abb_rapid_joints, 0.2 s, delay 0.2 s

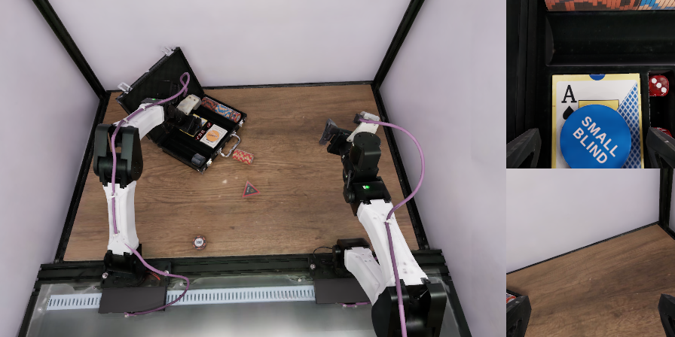R joints 2 48 33 0 5 19, 330 -310 260, 97 -7 -25, -14 -95 -29, 89. L joints -10 134 102 -30 13 21, 542 174 38, 42 -30 -86, -57 -82 0, 73. Camera -162 -44 923, 49 -1 -87, -4 -100 -1
T_ROB_R: MoveAbsJ [1.6,48.5,33.2,0.3,4.9,19.1], vmax, fine, tool0;
T_ROB_R: g_MoveTo 88.8;
T_ROB_L: MoveAbsJ [-9.6,133.7,102.4,-30.4,13.4,21.5], vmax, fine, tool0;
T_ROB_L: g_MoveTo 73.3;

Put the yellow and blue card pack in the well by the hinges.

T_ROB_L: MoveAbsJ [-9.6,132.0,106.3,-35.4,13.4,21.5], vmax, fine, tool0;
T_ROB_L: g_MoveTo 72.3;
